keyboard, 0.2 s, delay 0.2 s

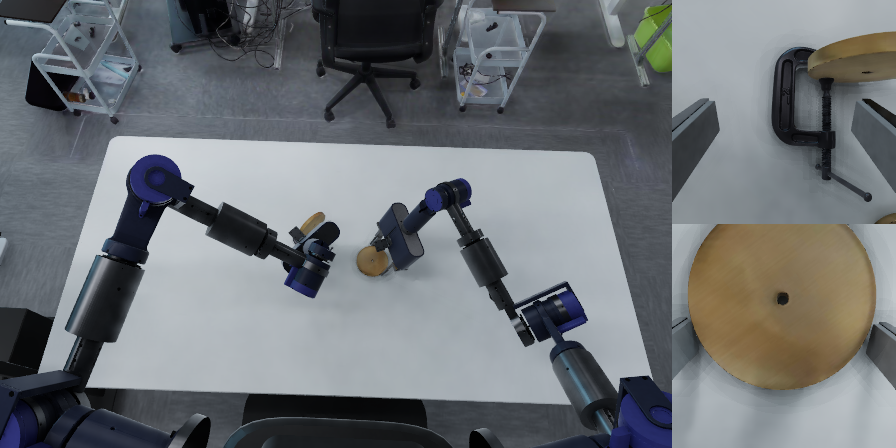R 144 1219 487, -33 94 -10, -29 0 96, 90. L -75 1146 494, -19 88 43, 74 -17 66, 71. Camera 1236, 1 90 44, 100 -1 0

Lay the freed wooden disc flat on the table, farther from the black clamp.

L> d1 r5 x1
